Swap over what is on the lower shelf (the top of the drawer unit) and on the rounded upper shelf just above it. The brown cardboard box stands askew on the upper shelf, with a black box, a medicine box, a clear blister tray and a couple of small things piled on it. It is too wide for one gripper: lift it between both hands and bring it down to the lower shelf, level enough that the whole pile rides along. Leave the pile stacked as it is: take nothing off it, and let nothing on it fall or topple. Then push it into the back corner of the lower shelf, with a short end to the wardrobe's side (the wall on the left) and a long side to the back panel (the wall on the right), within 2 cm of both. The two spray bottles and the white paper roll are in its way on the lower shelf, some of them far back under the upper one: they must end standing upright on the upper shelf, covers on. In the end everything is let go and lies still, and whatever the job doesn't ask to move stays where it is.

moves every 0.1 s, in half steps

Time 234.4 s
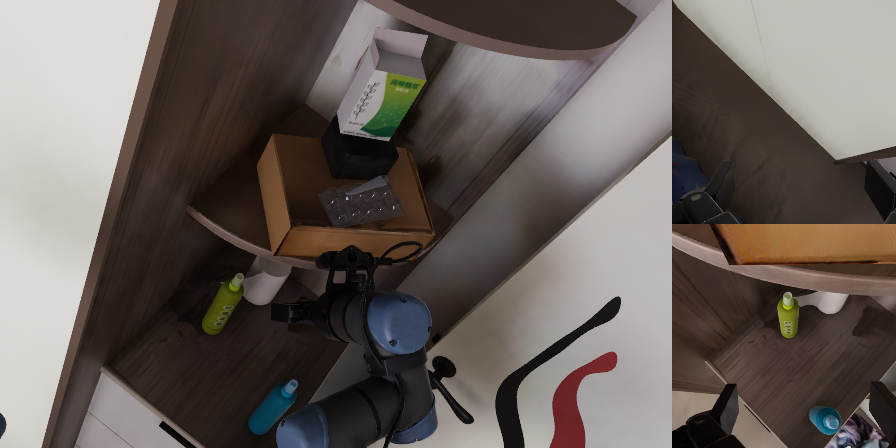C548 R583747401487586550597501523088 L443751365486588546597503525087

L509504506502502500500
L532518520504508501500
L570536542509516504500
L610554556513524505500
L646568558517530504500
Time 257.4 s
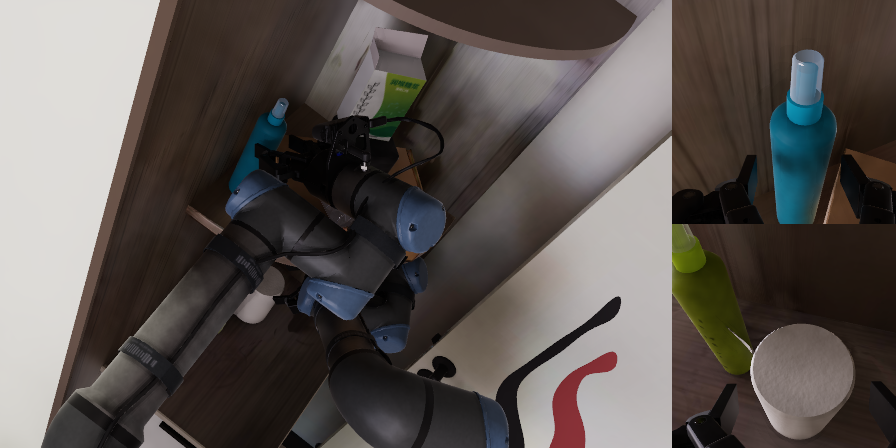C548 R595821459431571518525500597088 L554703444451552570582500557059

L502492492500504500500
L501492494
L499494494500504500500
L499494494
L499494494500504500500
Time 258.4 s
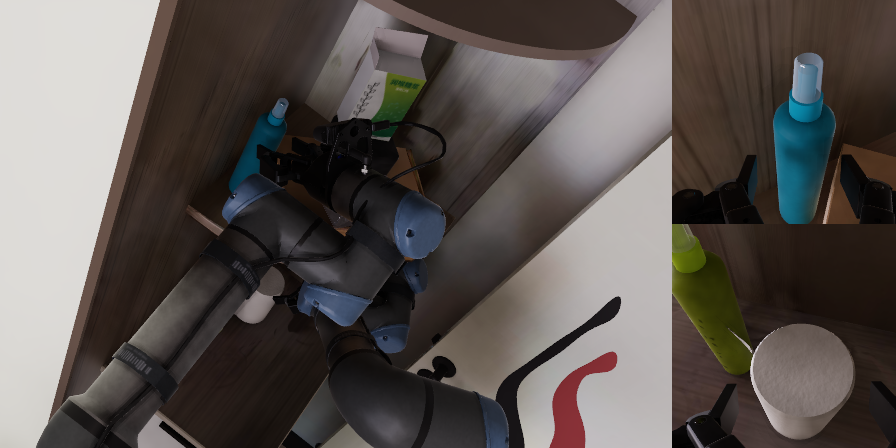C548 R595821459431571518525500597088 L554701442454552572584501554059

L499494494
L501494494
L499494494502502499500
L501496496
L499496498
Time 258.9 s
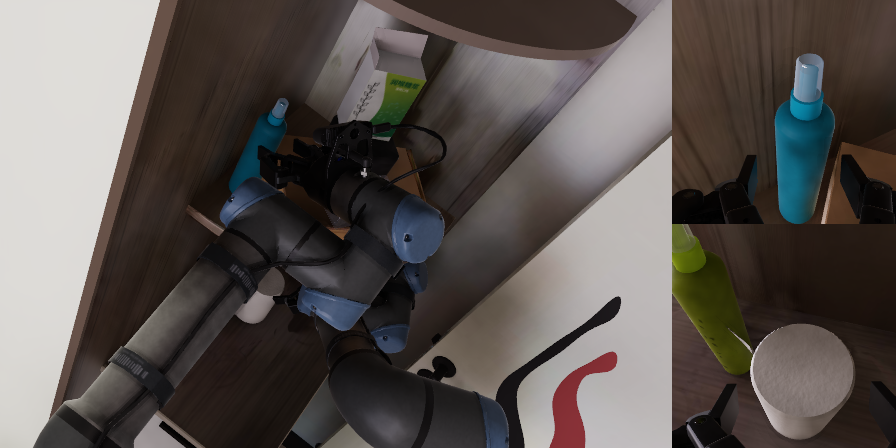C548 R595821459431571518525500597088 L555700441455551573585500552059

hold
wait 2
R495508503500496500500 L503498488
R488518507500492500500 L508500477
R482522508500490500500 L508500469500504500500
R480520505500492500500 L504502468498506500500
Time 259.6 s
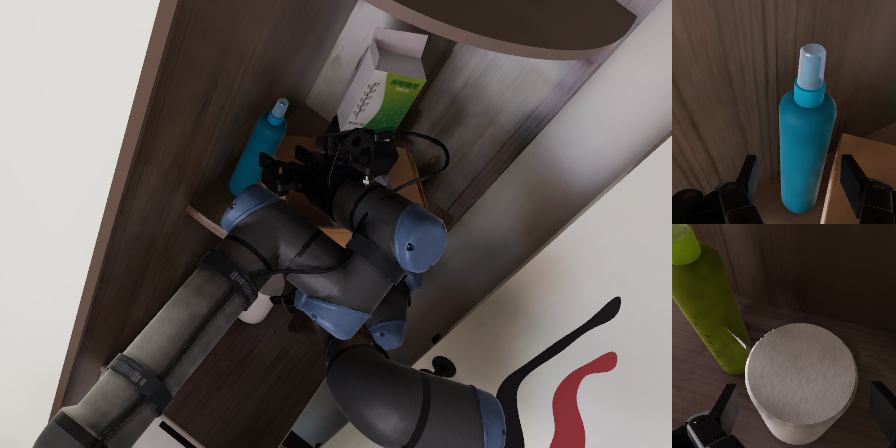C548 R593824460431571515521500598088 L556700437456552574586500551059

R483516504 L497502468498510500528
R483516504 L495504468498512500528
R485514504500498500500 L491506469500516500527
R485516503 L491504471500514500514
R485514501 L489504470500514500500
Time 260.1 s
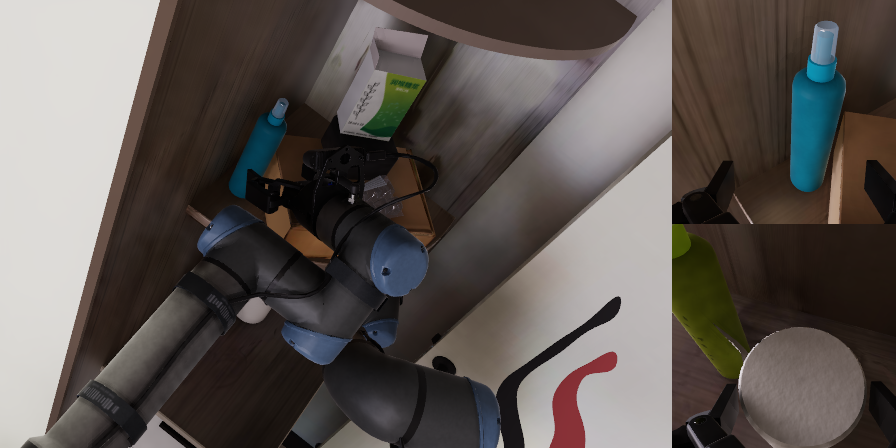C548 R590827461430571514519500598088 L554702430464552577591500542087

R485512503 L489504470500514500500
R485514501 L489506470498516500500
R485516501 L489506470498516500500
R485514501 L489506470498516500500
R490510500 L489506470500514500500
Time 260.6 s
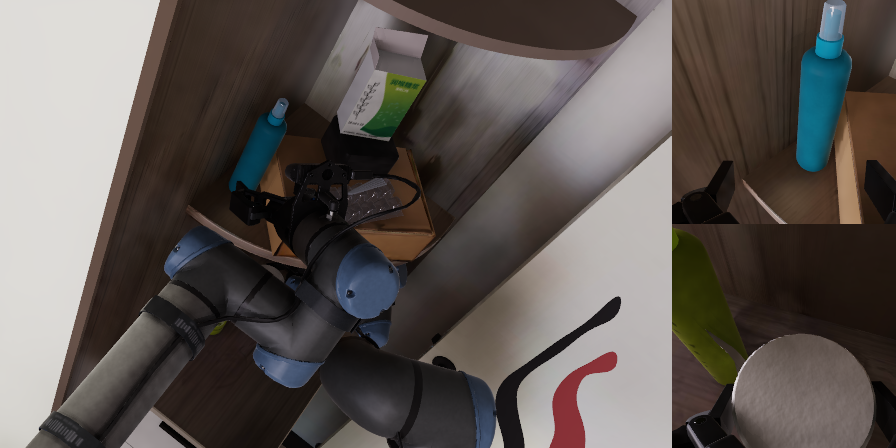C548 R587830462430570514519500598088 L552703423474553580595500531087

R496506499 L491508471500514500500
L491508471500514500500
R498502500500498500460 L490512473500514500500
R498502500500498500460 L490516475500514500500
R498500500500498500460 L491520477498514500500
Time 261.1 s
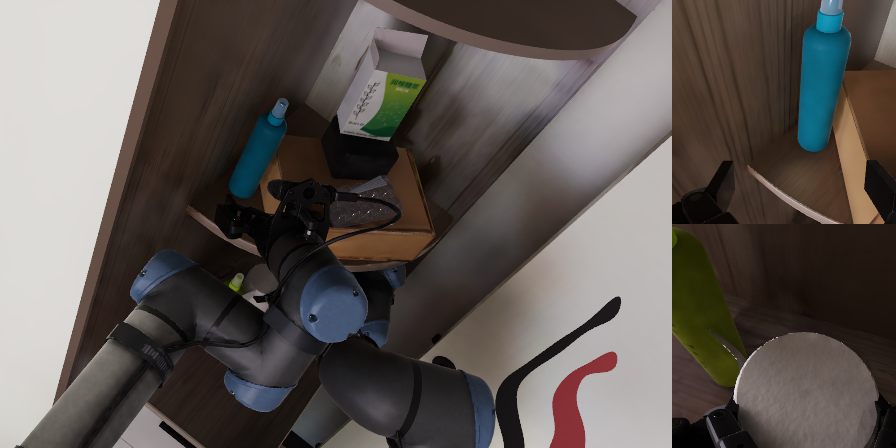C548 R587830462430570513519500598074 L550706417483554583598500520087

R499502498500500500460 L491520477498512500500
R499502498500500500460 L493520478498512500500
R499502498500500500460 L492520475500512500500
L493518478500512500500
R504492499 L494522482500510500500
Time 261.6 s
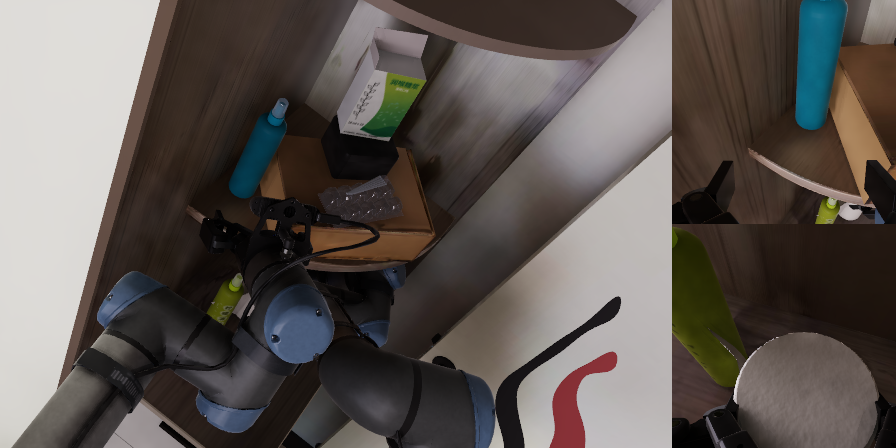C548 R587830462430570513518500598074 L548711412491554583600500510087

R510482500498502500490 L497526487500508500500
R520480501498508500490 L496528491500506500500
R527482500500510498490 L498528491500506500500
R531490499502512499490 L499530496
R533492498502512500490 L501532496
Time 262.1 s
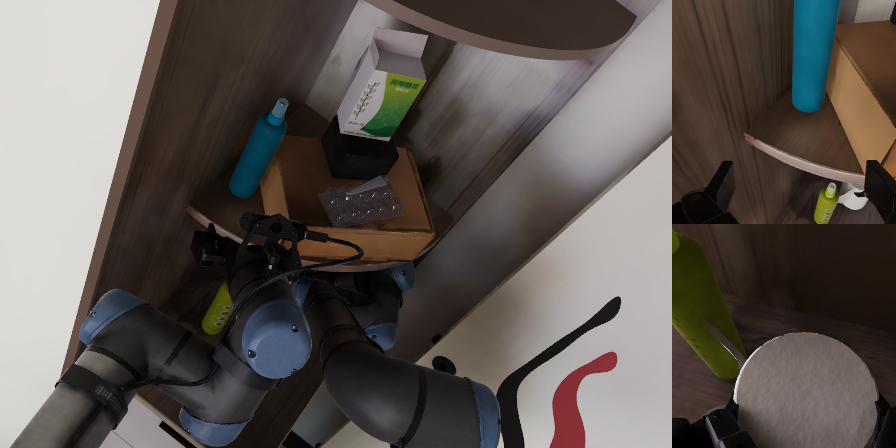C548 R592827462431571517525500597074 L548718410495555584600500505087

R533494498500514500490 L500532498
R532492497500514500490 L500532498500502500500
R530494497500514500490 L500530498
R530494495500516500490 L502532499
R531494493500516500490 L502532500
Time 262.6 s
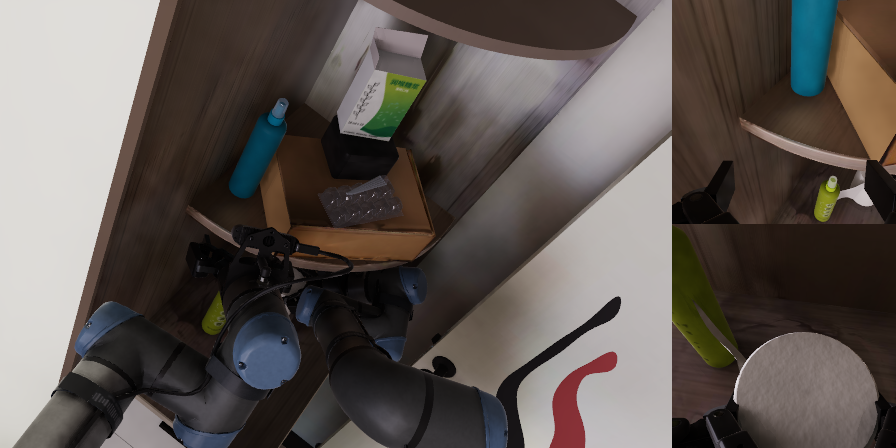C548 R599826461434571525536500593074 L548725410496555584600500504087

R531494493500516500490 L502532500
R529494491500516500490 L502532500500502500500
R528492486500518500490 L502534500
R529492484500520498490 L502534500
R525492481500522498490 L502532500
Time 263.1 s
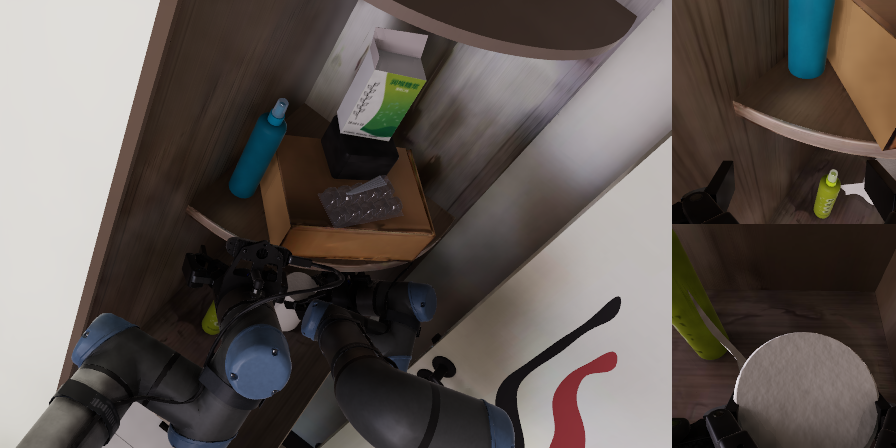C548 R606825459438571534549500587074 L549732410497554584600500503087

R522492479500522500490 L502532500
R520492476500522500490 L502532500500502500500
R520492476500520500490 L502534500
R519492474500520498490 L502534500
R517492473502522500490 L502534500
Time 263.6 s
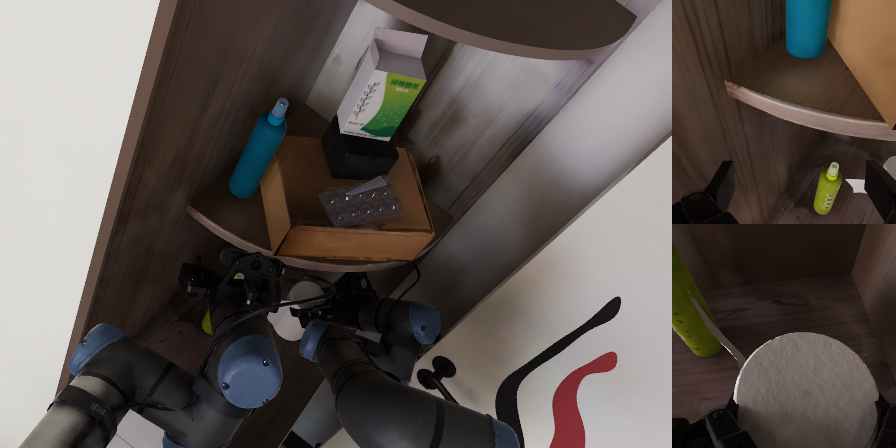C548 R610824453445571544563500578074 L549740410498554584600500503087

R517492473502522500490 L502532500
R517492473500522500490 L502534500500502500500
R517490473500522500490 L502534500
R517490473500522500490 L502534500
R516492475500520500490 L502532500
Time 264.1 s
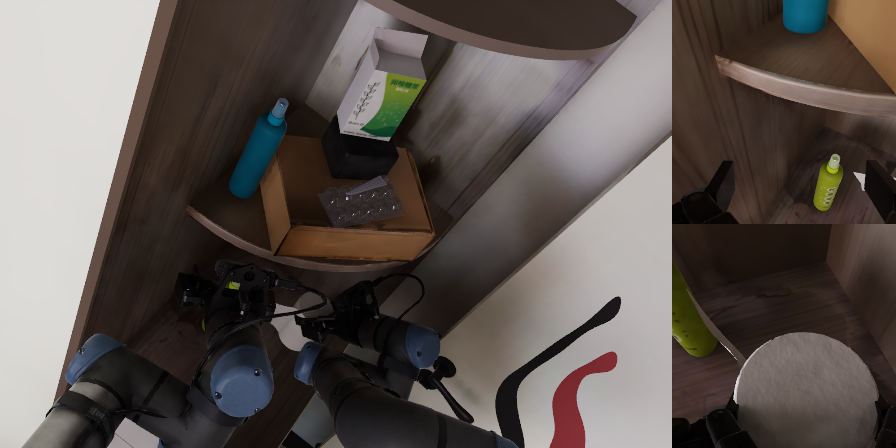C548 R614822447453571553575501566074 L549747410499554584600500502087

R516492475500520500490 L502532500
R517490473500520500490 L502534500500502500500
R517490473500522500490 L502534500
R517490473500520498490 L502534500
R514490475502520499490 L502532500
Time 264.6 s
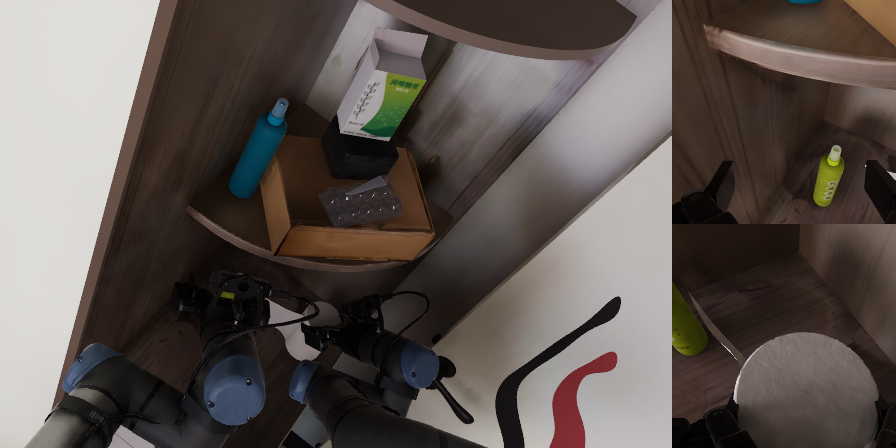C548 R618821441463571560585500552074 L550754410499554584600500501087

R512488474502518500490 L504534501
R512488474500518500490 L504534501
R514486475500518500490 L502534500498502500500
R514486475500516500490 L502532500
R512486474500516500490 L502532500
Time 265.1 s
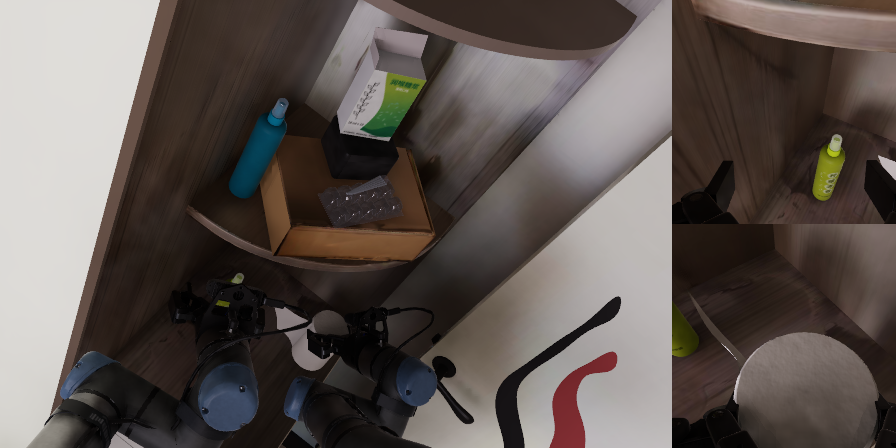C548 R622818435471571565592500540074 L550762410500555584600500500087

R512486474500516500490 L502534500
R512484474500516500490 L502534500
R512484474502516500490 L502534500500502500500
R512484474500514500490 L502534500
R512486474500514498490 L502534500
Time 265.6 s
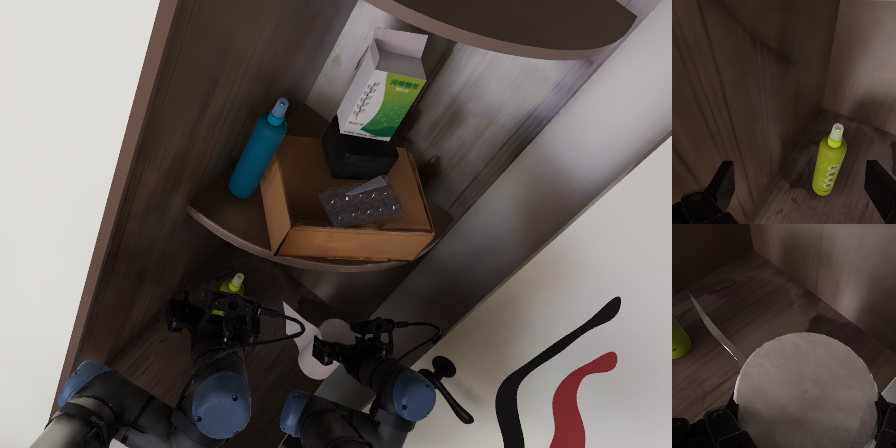C548 R625815430480571568596500528074 L551769411501555584600500499087

R512484476500514500490 L502534500
R512484476500514500490 L502534500
R512482476500512500490 L504534501
R512484474500512500490 L504534501500502500500
R511484474500512500490 L504532501
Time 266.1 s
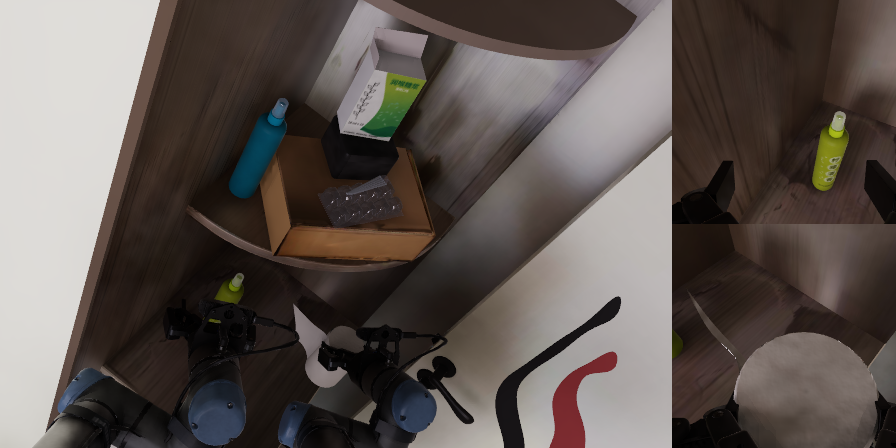C548 R628811424487571569598500518074 L551777411501555584600500498087

R510484476500512500490 L502532500
R510482476500510500490 L503532503
R512482476500510500490 L505534505
R512480476500510500490 L507534506
R512480476500512498490 L507534506
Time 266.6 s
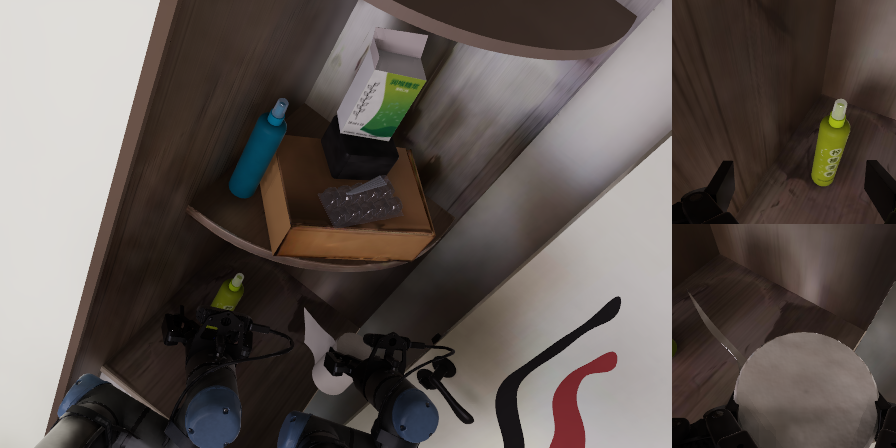C548 R631807419493571570600500509074 L552784412502555584600500498087

R510482476500510500490 L507532504
R510480478500510500490 L507530506
R512480478500510500490 L508530508
R513478479502510500490 L510530511
R511478480500510500490 L510532511
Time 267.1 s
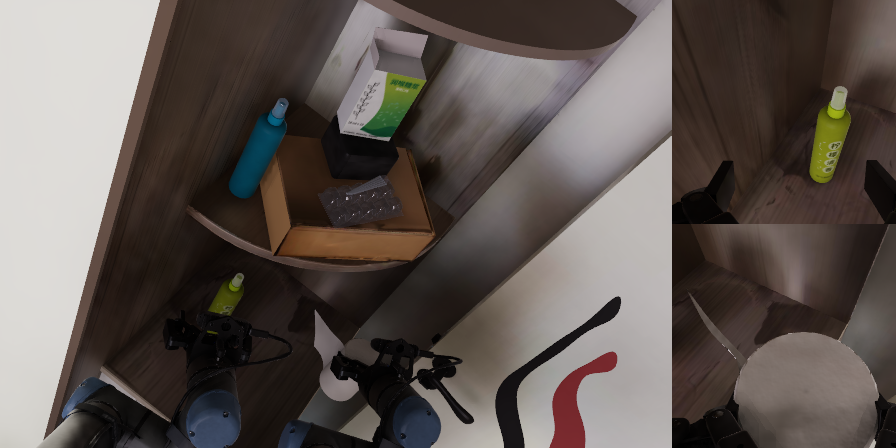C548 R634803414499571571600500501074 L554791414502555584600500498087

R511478480500510500490 L510528511
R511476482500510500490 L512526511502498500500
R510474484502510500490 L513524513
R511474482500510500490 L515526514
R512472484500510498490 L515526516
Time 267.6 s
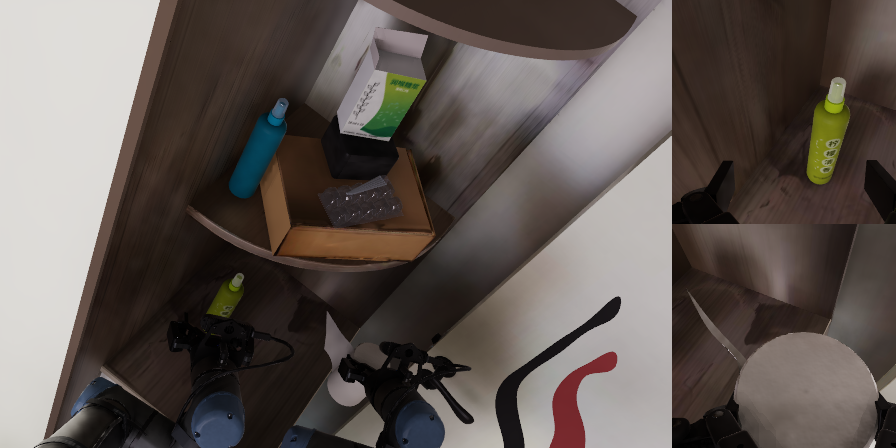C548 R636797410505571570600500493074 L557797416501554584600500499087

R510472486500508500490 L515524514
R509472488500508500490 L515522516502498500500
R509470488502508500490 L515522516
R511470488502508499490 L516522518502496499500
R509470490500508500490 L516522518
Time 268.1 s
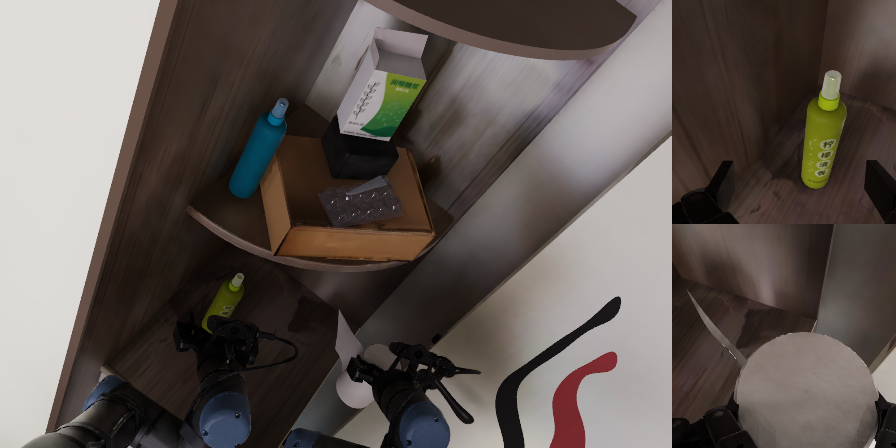C548 R639791407509571570599500487074 L560802420500553585600500500087

R509470490500508500490 L518520519
R508470492500508500490 L518518519500498500500
R508470492502506500490 L518516521
R507468496500506500490 L518518521500496500500
R508470494 L516518518
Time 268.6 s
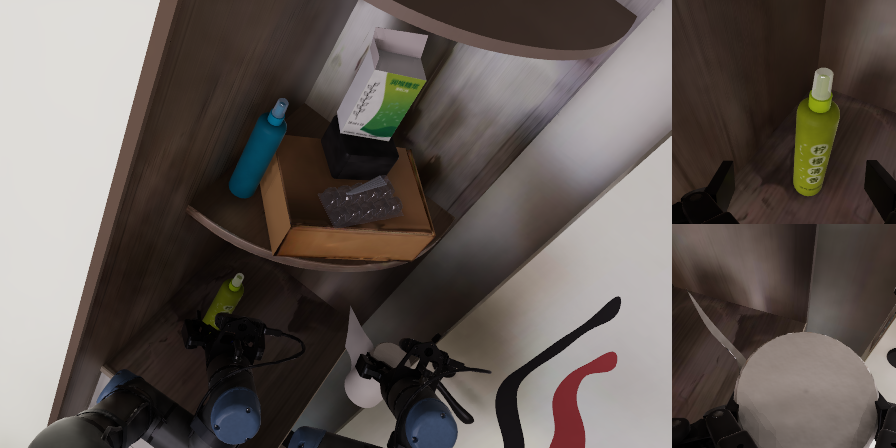C548 R641785405513571569598500481074 L564806425498553585600500502087

R507474496500506498490 L515514516
R507478496 L513512513502498500500
R505478497502506500490 L513510513
R505482497 L510510511
R503484497 L508508510
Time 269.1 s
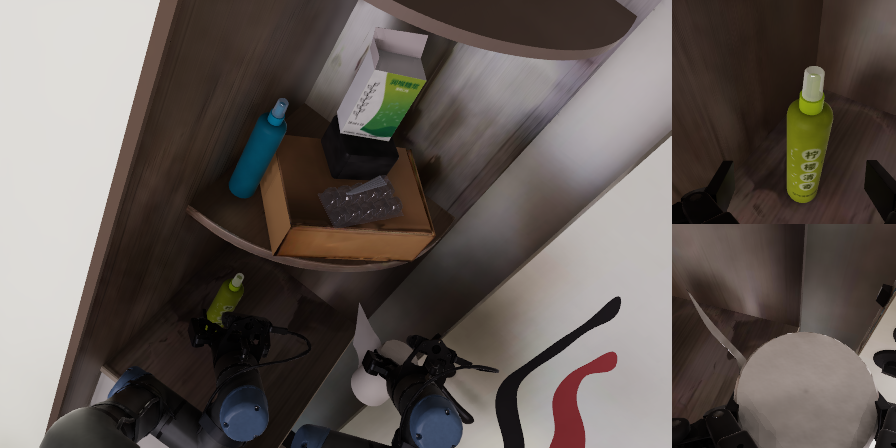C548 R642780404515571569598500478074 L567809428497552585600500503087

R502486499500502500490 L508508508
R502484499 L510506509500498500500
R504484499 L508506508
R502486499500502498490 L506506508
R502488499 L506508508
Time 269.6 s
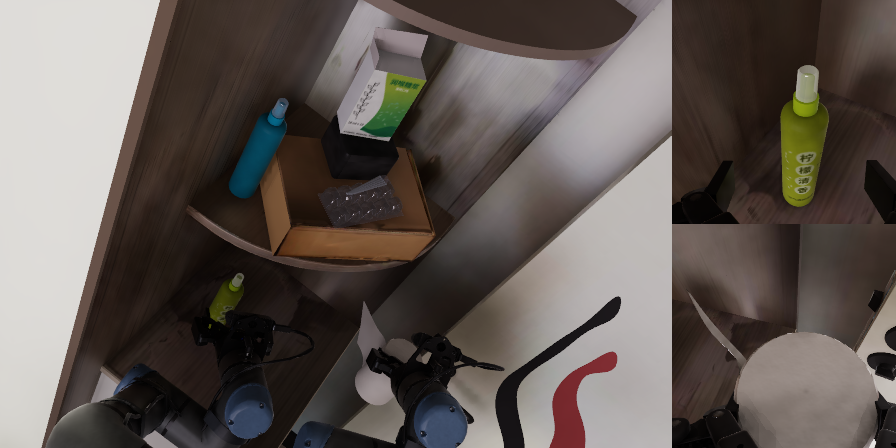C548 R643777404517571569597500477074 L568810429496552585600500504087

R502490499 L507506506
R502490499500502500490 L507504506500498500500
R502492499 L505504505
R502490499 L505504505
R500492500 L503504503
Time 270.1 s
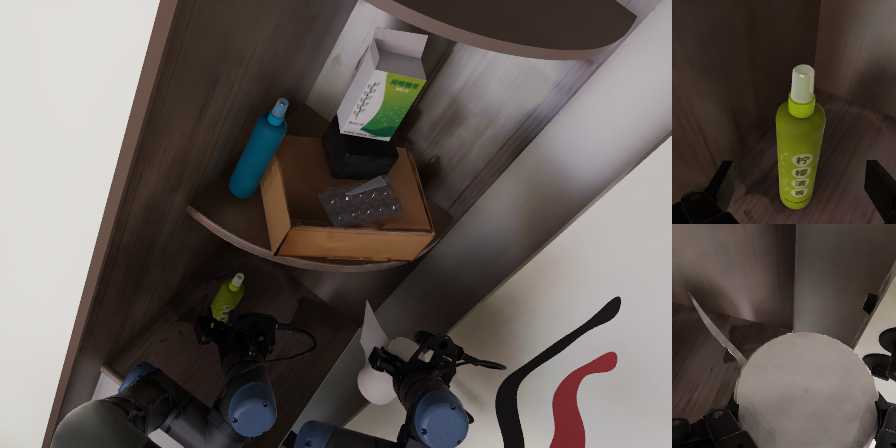C548 R643776403518571568597500475074 L570811431496552585600500505087

R500492498502502500490 L503504503
R500492498 L503504503
R502492499 L505504505
R500494500 L503502505
R500494500 L503504505502498500500
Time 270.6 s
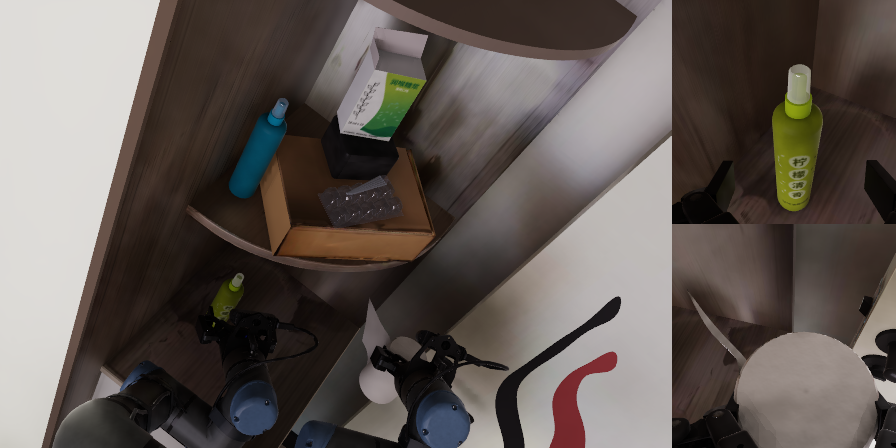C548 R644774403518571568597500475074 L570812432495552585600500505087

R500494500 L503504503
R502492500500502500490 L505504503
R502492500 L503504503
R502492499 L503504503
R500494500 L503502503
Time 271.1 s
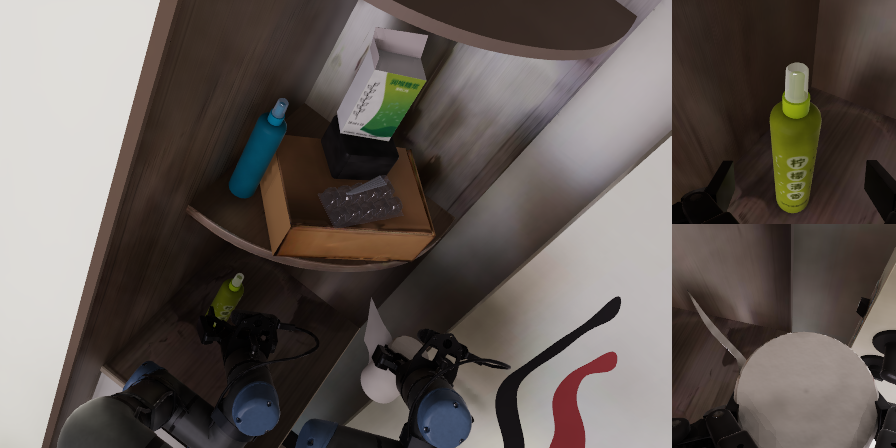C548 R644773403519571568596500474074 L571812432495552586600500506087

R500496500
hold
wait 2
R502488499500502500490 L500508510
R504480499 L497514520
R506472499500506500490 L497518528
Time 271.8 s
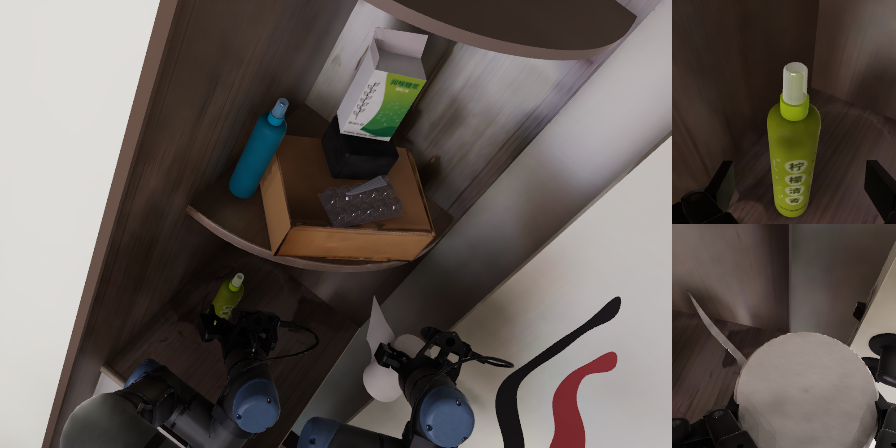C548 R644771403519571568596500473074 L571814435495552585600500506087

R508474500 L497516528
R508472500500506500490 L497516528
R508474500 L497516528
R506474499500506500490 L497516528
R504478499 L498514524
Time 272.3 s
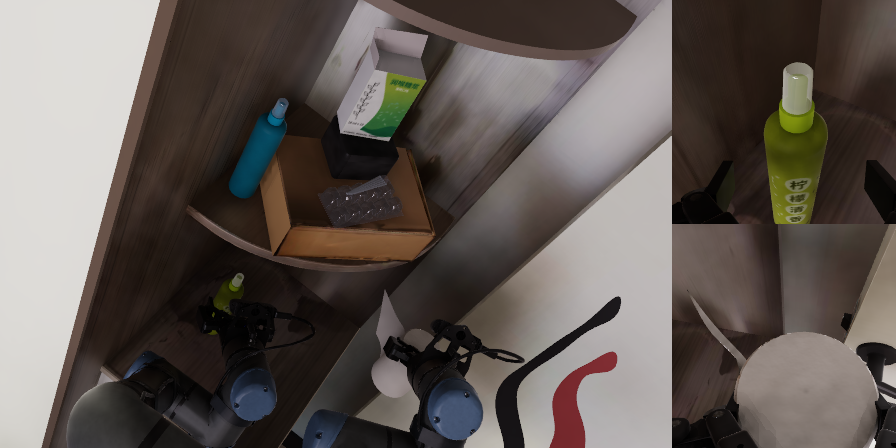C548 R646765403522571567595500469074 L571818441495552585600500506087

R506478499 L496514524
R506478499500504500490 L496514524
R508472500 L496512524
R506470499500506500490 L499512520
R506468499 L499512520
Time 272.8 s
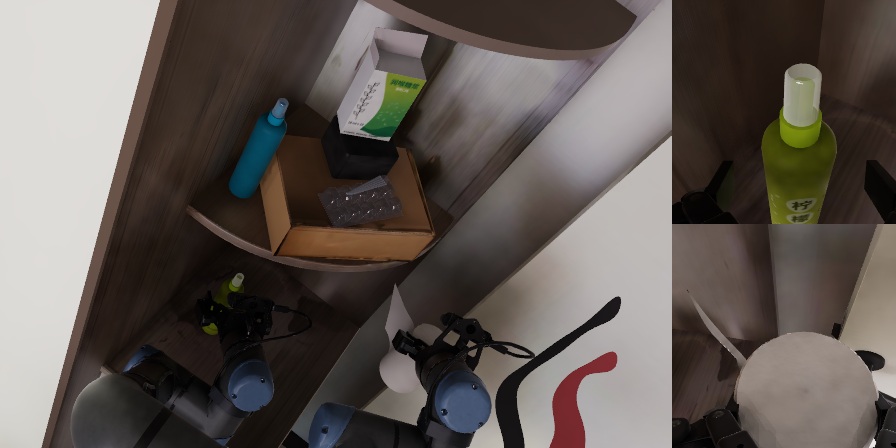C548 R648759403524571567594500466074 L570821446495552585600500506087

R504480499 L499508514
R506478501500504500490 L498502508500500500460
R506476501 L500500502500500500460
R506466501500506500490 L500500500500500500460
R506468501 L498500500500500500460
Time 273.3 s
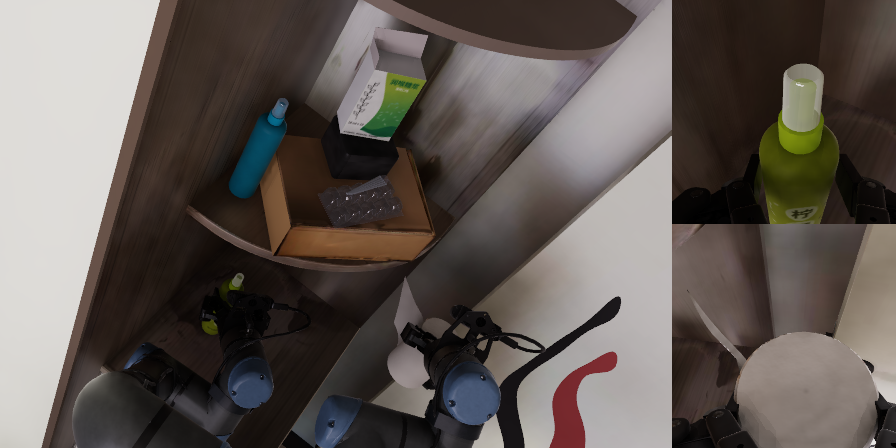C548 R649753403526571566593500463074 L570822447495552585600500506050

R506468501500506500490 L498500500500500500460
R506470501 L498500500500500500460
R504476501 L500500500500500500460
R504478501500502500490 L498488500500500500460
R504478501 L499476498500500500460
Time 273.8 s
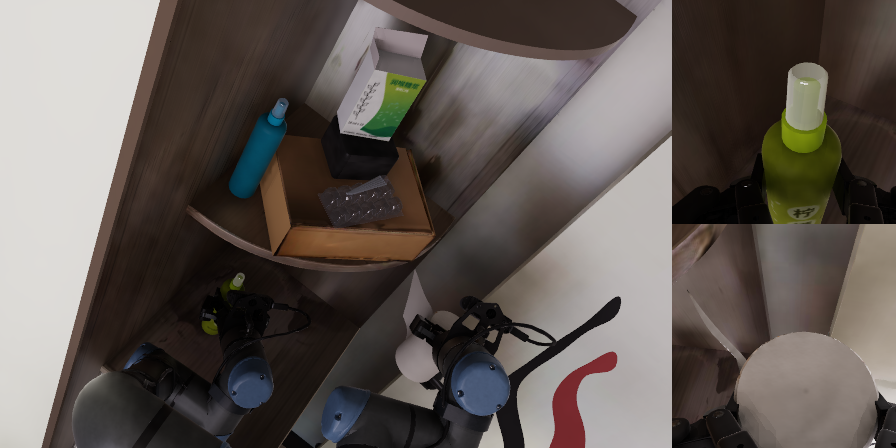C548 R650747403527571565592500461074 L570822447495552585600500506045

R504476501500504500490 L497466497
R501476502 L495466495
R501476502500504500490 L492468490
R501474502 L491468487
R503476503 L489470485
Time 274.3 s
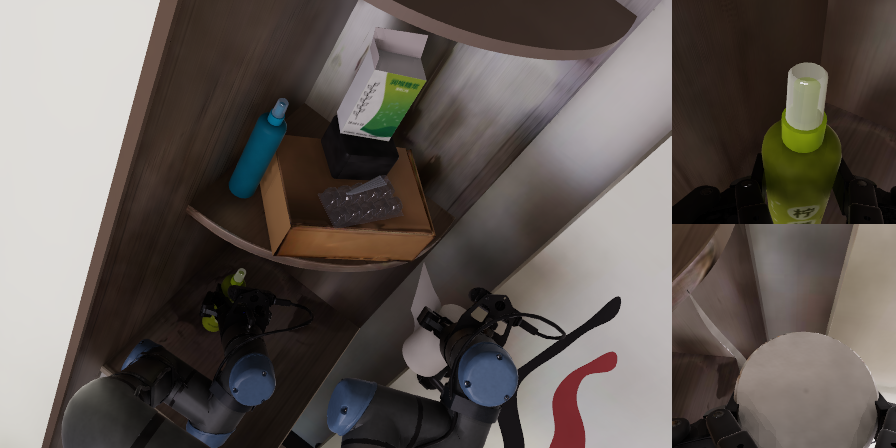C548 R651741404529571565591500459074 L569814445495552585600500506045

R503474503500502500490 L487472485
R501476502 L486476482
R501474502500504500490 L486476480
R501476504 L486476480
R501474504 L486474480
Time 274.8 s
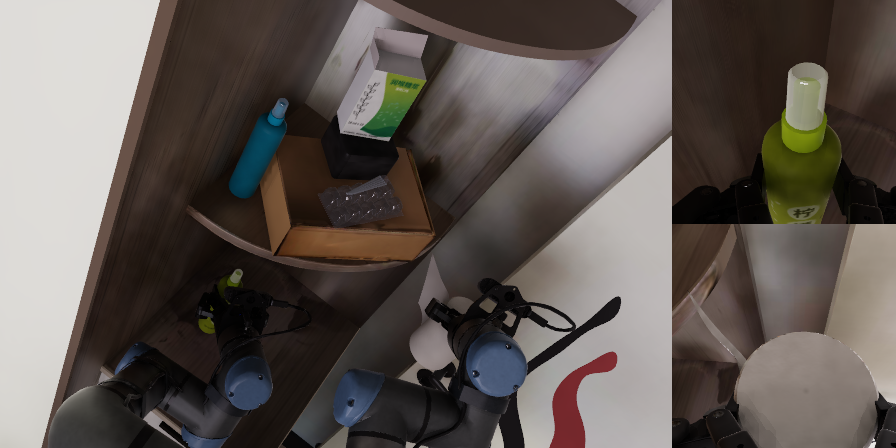C548 R651735404530570564590501457074 L566809441495552585600500506045

R501474502498502500490 L484474480
R501476502 L486476482
R501476502 L486476482500502500490
R501476502500502500490 L486476482
R501474502 L484474480
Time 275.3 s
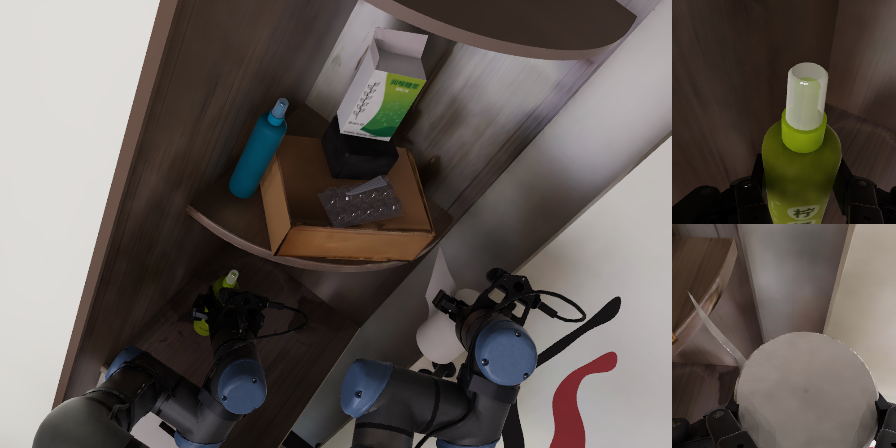C548 R652729405531571563590500456074 L562804436495552585600500505045

R501474502500504500490 L486476480
R501474504 L486476480
R501474504 L486476480
R501476504500502500490 L484474480
R501476502 L486476480
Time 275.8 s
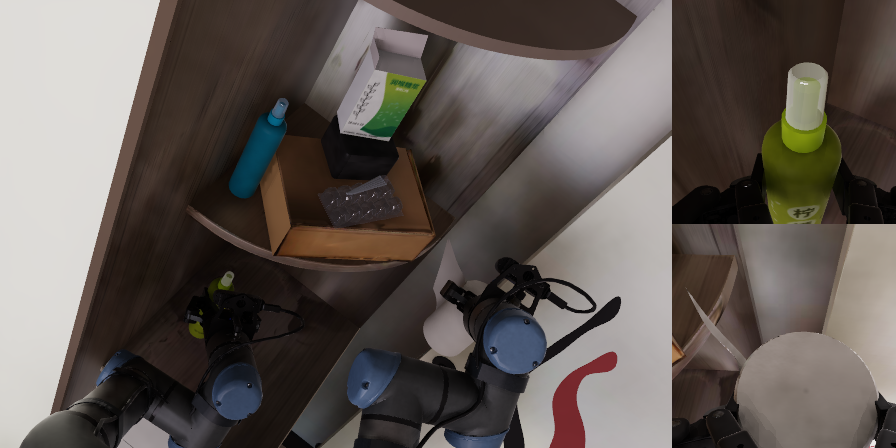C548 R652723406532571563589500454074 L559799432495552585600500505045

R501476502 L486476480
R501476502500502500490 L486478480500502500490
R501476502 L484476480
R501474502500504500490 L484476480
R501474504 L486474480
